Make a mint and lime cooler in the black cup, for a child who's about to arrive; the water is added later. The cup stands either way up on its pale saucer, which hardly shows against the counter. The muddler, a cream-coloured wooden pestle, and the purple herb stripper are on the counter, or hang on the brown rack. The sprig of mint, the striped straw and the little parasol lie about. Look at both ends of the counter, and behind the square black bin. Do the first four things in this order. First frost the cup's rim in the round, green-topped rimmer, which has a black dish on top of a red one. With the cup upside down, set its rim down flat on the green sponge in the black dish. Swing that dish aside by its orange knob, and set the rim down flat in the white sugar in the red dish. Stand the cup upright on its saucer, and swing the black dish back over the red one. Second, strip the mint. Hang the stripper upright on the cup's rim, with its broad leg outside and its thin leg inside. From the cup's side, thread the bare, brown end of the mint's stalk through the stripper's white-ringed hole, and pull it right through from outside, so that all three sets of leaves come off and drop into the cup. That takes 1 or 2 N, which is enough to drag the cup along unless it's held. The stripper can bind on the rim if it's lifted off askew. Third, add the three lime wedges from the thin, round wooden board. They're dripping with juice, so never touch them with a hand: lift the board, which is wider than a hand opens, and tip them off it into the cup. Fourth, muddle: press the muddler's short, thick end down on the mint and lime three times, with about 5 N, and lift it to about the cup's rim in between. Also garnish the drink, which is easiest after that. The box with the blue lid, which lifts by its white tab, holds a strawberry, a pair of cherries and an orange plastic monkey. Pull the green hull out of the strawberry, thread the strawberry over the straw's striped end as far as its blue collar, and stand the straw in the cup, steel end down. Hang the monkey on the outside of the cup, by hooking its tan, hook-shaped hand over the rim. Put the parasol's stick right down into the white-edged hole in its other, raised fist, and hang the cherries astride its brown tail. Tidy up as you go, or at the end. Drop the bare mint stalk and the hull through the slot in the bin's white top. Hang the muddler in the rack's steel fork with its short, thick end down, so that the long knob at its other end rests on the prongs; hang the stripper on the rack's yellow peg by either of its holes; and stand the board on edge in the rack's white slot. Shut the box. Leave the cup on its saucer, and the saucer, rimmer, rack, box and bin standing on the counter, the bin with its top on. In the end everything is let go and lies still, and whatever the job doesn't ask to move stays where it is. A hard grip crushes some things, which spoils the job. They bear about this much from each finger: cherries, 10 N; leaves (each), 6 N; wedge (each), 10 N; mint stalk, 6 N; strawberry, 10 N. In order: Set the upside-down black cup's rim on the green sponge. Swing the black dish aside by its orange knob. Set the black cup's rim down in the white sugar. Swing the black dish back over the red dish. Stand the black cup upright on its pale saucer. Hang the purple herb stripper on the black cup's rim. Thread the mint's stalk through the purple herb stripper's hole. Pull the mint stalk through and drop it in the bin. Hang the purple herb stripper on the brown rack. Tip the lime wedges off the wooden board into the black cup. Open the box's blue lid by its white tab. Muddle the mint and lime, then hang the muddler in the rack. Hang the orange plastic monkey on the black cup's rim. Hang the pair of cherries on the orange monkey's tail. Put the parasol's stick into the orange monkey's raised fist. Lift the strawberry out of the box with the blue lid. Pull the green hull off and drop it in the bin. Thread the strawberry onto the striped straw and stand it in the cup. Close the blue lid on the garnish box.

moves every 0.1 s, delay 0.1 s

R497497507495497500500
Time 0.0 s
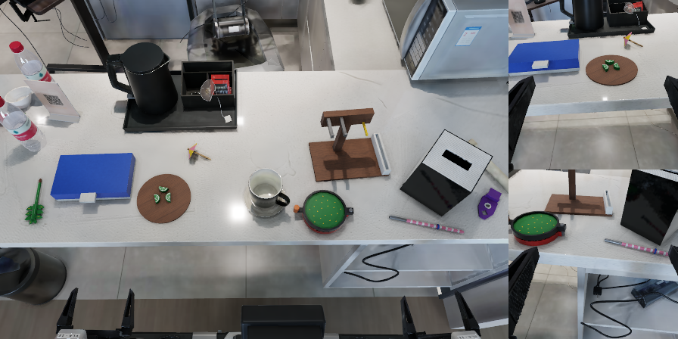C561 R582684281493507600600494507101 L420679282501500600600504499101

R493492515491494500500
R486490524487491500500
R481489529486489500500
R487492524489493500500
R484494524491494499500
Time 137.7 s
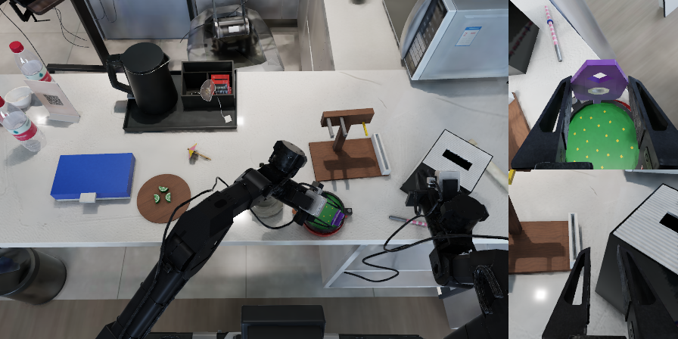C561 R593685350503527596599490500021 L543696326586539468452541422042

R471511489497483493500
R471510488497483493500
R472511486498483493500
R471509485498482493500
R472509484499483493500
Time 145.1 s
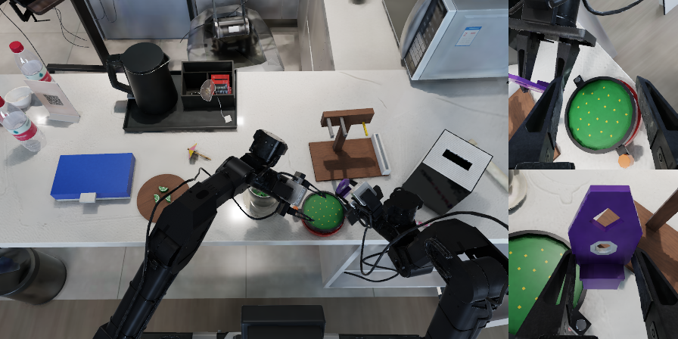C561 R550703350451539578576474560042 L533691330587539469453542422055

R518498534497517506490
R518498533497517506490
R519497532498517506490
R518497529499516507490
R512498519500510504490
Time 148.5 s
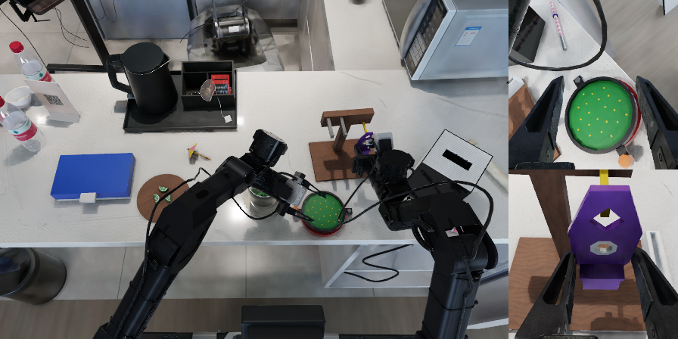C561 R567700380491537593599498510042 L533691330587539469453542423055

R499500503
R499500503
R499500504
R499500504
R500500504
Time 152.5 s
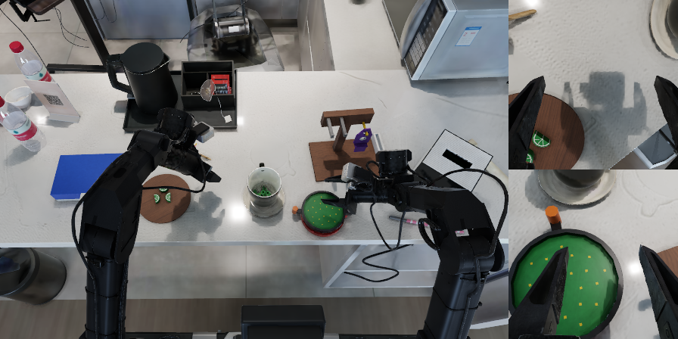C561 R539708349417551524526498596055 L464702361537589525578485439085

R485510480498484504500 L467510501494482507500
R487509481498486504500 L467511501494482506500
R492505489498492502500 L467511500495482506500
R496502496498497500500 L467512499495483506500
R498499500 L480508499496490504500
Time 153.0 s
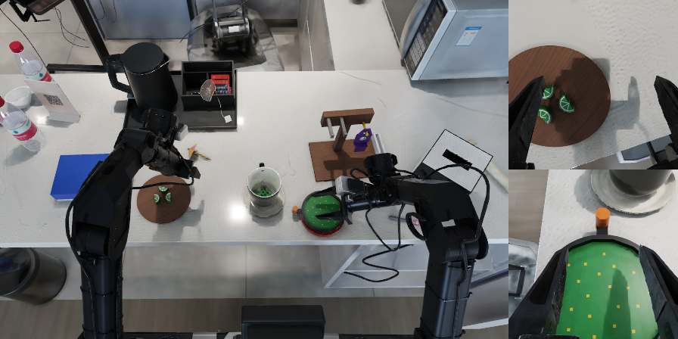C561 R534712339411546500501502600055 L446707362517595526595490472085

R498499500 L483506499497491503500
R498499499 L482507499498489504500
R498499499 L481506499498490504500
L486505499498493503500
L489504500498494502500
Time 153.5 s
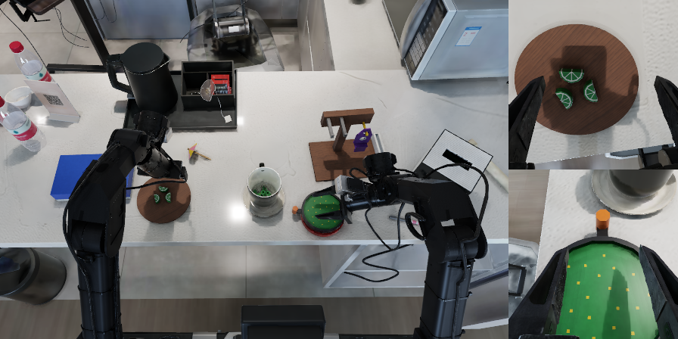C561 R533712339411546500501502600055 L437710361507597523599495488085

L490504499498494502500
L490504500499494502500
L491504499499495502500
L492504499499495502500
L492504499499495502500
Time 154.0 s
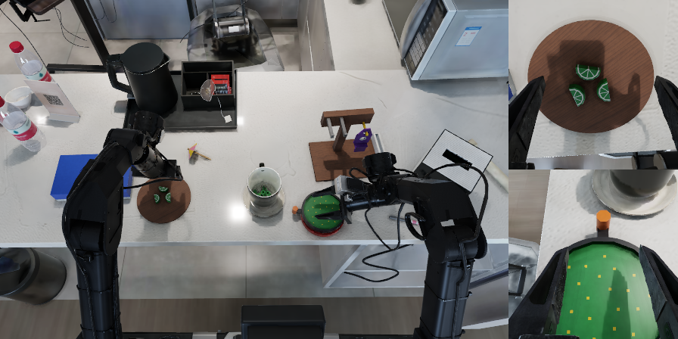C561 R533712339411546500501502600055 L433711361503598522600498497085

L493503499499496501500
L496502500
L498502500
L499502499
hold
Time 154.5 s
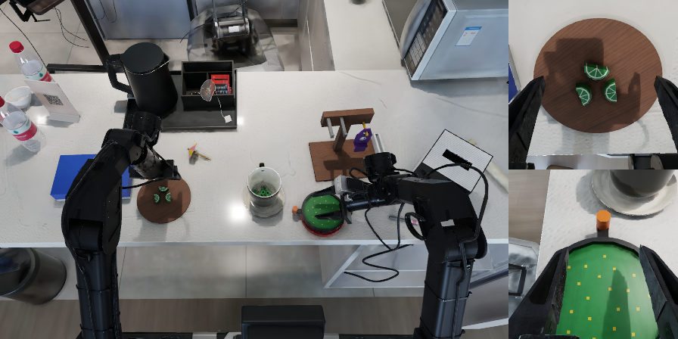C561 R533712339411546500501502600055 L431711361501598521600499501085

hold
R488508500500501500471 L500510512500501500500
R476515501500501500471 L502519524
R476515498500500499484 L502521524499502500500
R477516497 L502530516
R476515499 L501537513
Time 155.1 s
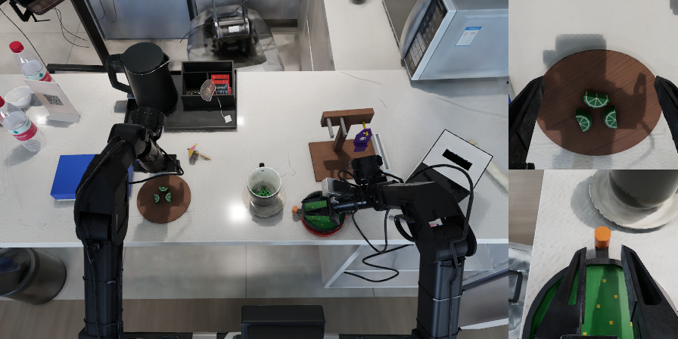C561 R525716340411546501502501600027 L431716368501598522600499500085

R483512498 L501528507
R493506495 L500517501
R500500494500500500500 L501508500
R501500493501498501500 L501506501
R501500492501496501500 L501507500
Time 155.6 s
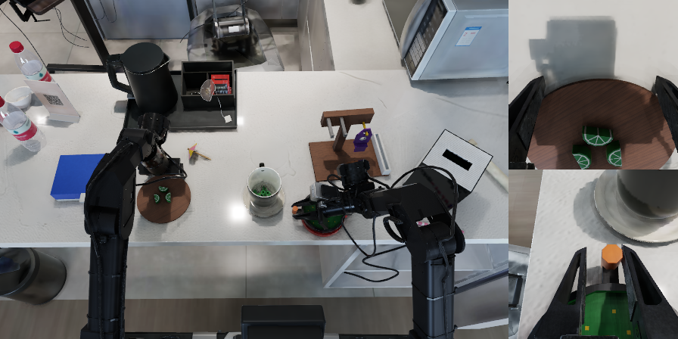C561 R520719338411547500501501600027 L431725370501598520600499500085

R501501492499495500500 L502504495
R501501492498495500500 L503502491500501500500
R500499497499497500500 L502502482
L501502476
R502501504 L501502472
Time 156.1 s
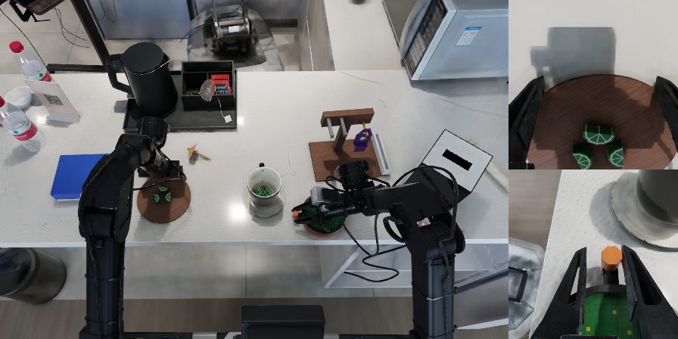C561 R520719335412546494494501600027 L431726368501597524600499500085

R502501507 L502502472
R512495506500501500500 L502502471
R521490505 L502502472
R518491504 L502502480
R515490505 L502502482
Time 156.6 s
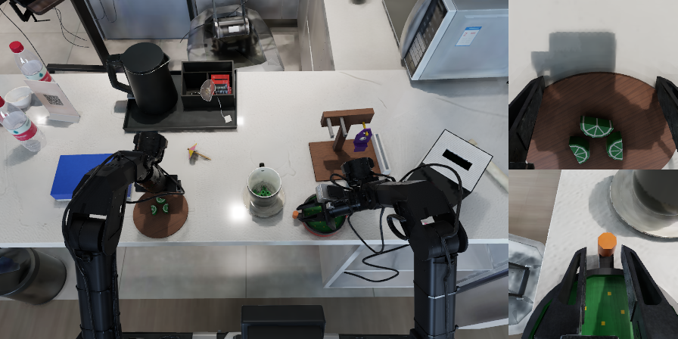C561 R524717336412546493493502600027 L431726358500597523600500500086

R515492502 L503502483
R516492503 L503502482
R512494503 L503502486
R506496502 L502502488
R503498502 L502502488
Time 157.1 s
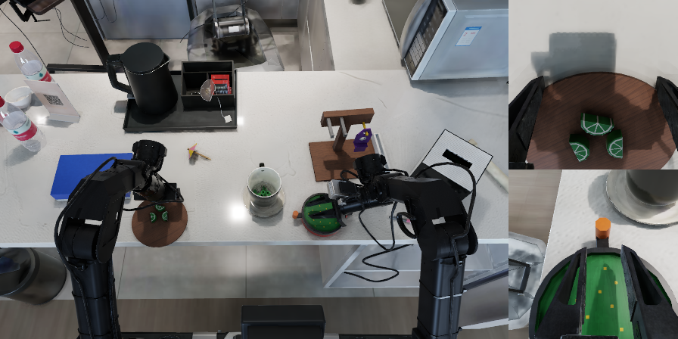C561 R530714337412546493493502600027 L431726352500597523600500500086

R502499502 L502502488
R502499501 L503502488
R502500501 L503502488
R502500501 L503502489
R502500501 L502502492
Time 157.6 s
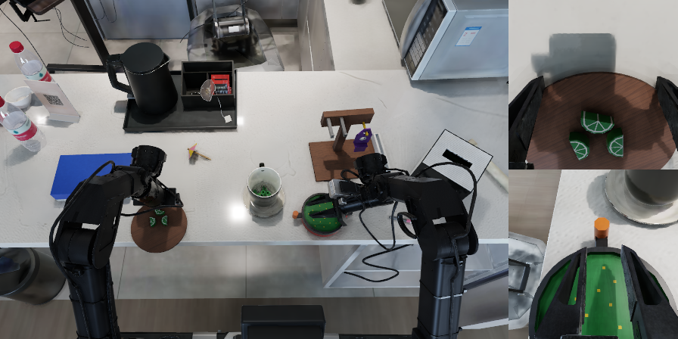C561 R530714337412546493493502600027 L431726349501597523600500500086

L502502494
L502502496
L502502496
L502502497
L502502497
L502502497
L502502497
L502502497
L501502498
L501502498
L501502498
L500502499
hold
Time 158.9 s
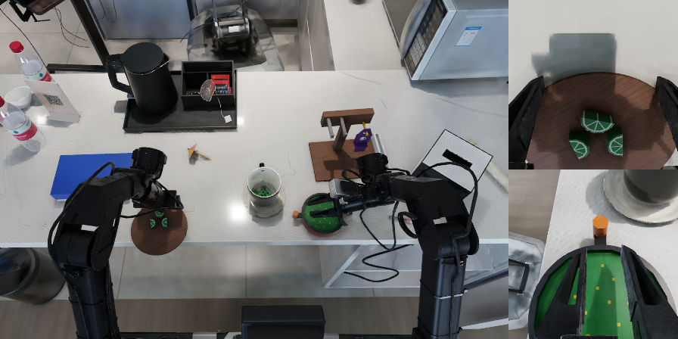C561 R530714337412546494494502600027 L431726347501597522600499499086

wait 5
R488498498506496500500 L500498505
R476496496512493500500 L499496511
R465494492515490500500 L499484511
R462493490515489500500 L499472511503500499500
R462494490516489501500 L498463511505500500500
R462495489516489502500 L498459513507500500500
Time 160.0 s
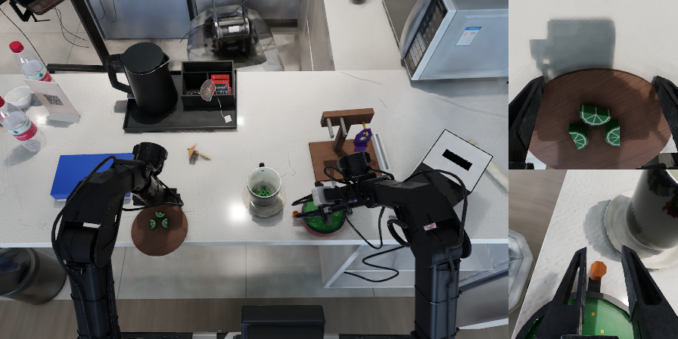C561 R520712336412547493483483597027 L432724346502599515600498499086

R476498491509493501500 L497469512507500500500
R476498490508494501500 L497480511506499501500
R470498491512493501500 L497487509505499501500
R474498490510493501500 L497489509505500501500
R473501488509493501500 L497489509505499501500
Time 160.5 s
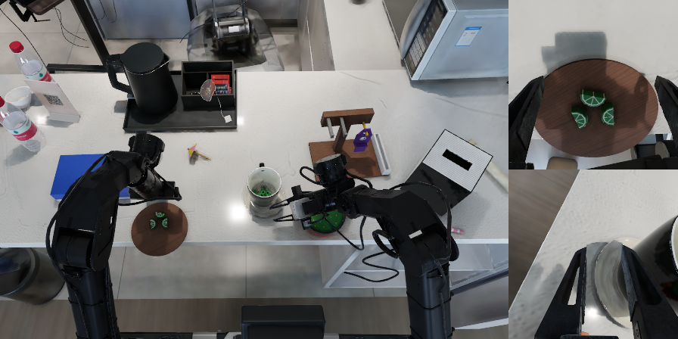C561 R504710332412546491471460587027 L432716348502599517600498498086

R470503489512493501500 L497490509505499501500
R473503488509494501500 L497492506504500500500
R472505486508494502500 L498494504
R469506487511494502500 L498496503
R472506486509494502500
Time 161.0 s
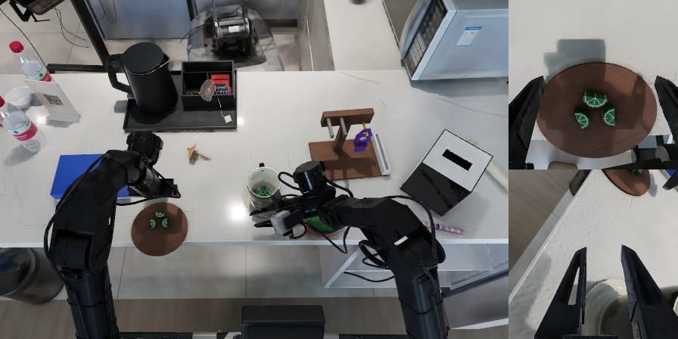C561 R492709328411545492465443575027 L432714349502598520600498499086

R471507485509494502500
R469509487512495502500
R470509486510495502500
R469510484510495503500
R467511486512495504500
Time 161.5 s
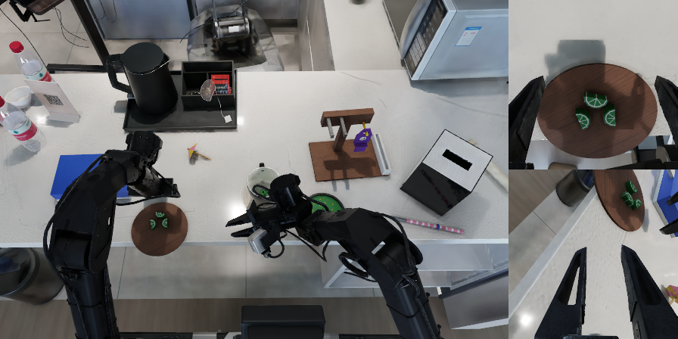C561 R479711323410543493462430561027 L432714349502598520600498499086

R470511485510495503500
R469514485509496503500
R467513487512497505500
R470513487510497505500
R470515485510497505500
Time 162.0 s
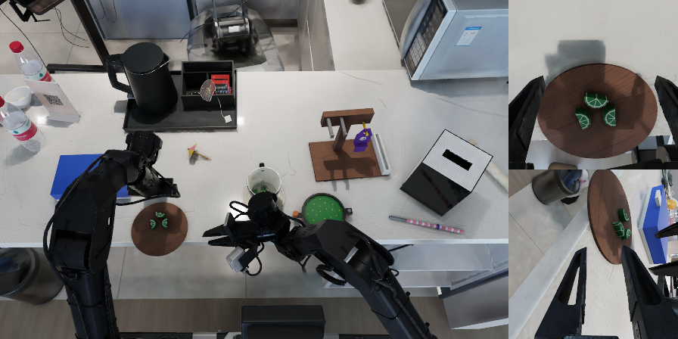C561 R463716318407537496465416541027 L432714349502598520600498499086

R467515487513498507500
R473513487509498506500
R474515486509498506500
R474512490511499508500
R478510490509499507500
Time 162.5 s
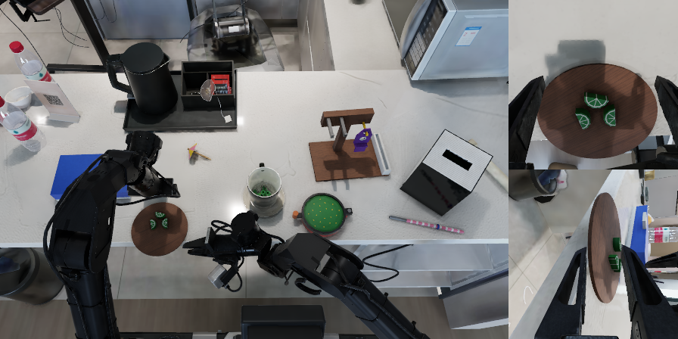C561 R450721314403526501475406523027 L432714349502598520600498499086

R482511489507499505500
R483507491507499506500
R484505491507499506500
R487507492505499505500
R492506493503499503500
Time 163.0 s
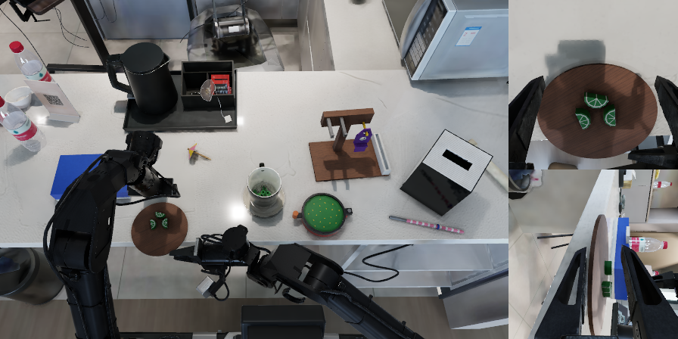C561 R442724310401515503485402510027 L432714349502598520600498499086

R493504495503500503500
R492502495504500504500
R491502493504499504500
R492504492504499504500
R493503494504499504500
